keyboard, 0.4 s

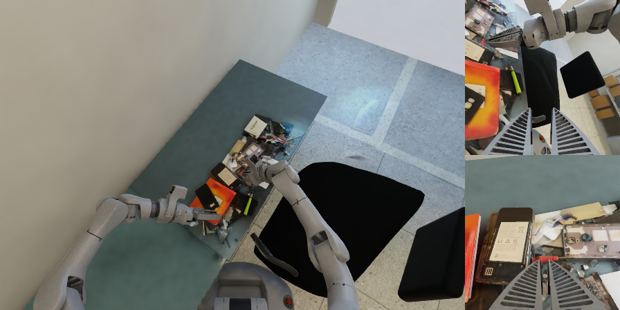R 39 1235 600, -41 83 38, 68 0 73, 10. L -84 1094 353, 83 55 10, 51 -67 -54, 31. Camera 1279, -1 87 50, 100 1 0

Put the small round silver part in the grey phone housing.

R> f7 s2
